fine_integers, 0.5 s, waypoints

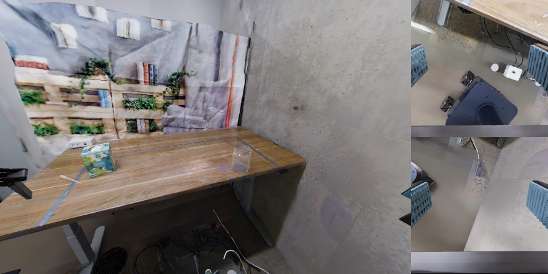R 346 -494 170, 28 0 -96, 63 -76 18, 84. L 345 495 169, 27 3 -96, 63 -76 16, 84. Base. Head 0 23. Camera 96 -1 462, 92 0 -38, 0 -100 0
34560,-49380,17001,28337,10486,4022,8440,34516,49525,16851,28545,10550,4128,8440,0,0,0,0,3950

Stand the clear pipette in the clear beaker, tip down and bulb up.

34560,-49380,17001,28337,10487,4022,8440,34515,49526,16851,28545,10551,4128,8440,2304,919,-325,0,3949
